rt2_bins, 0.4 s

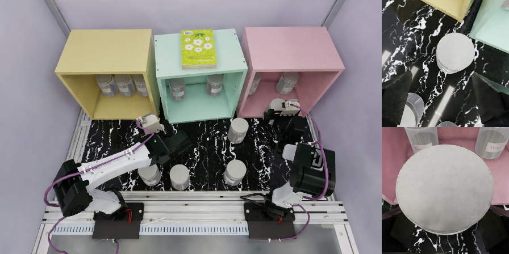R 414 -372 118, 98 4 -19, 3 -100 -2, 80. L 255 155 173, 78 37 -50, 47 -88 7, 87. Camera -144 4 974, 49 1 -87, 0 -100 -1

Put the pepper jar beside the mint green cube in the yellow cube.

0 162 118 115 131 148 124 110 122 106 115 125 130 137 0
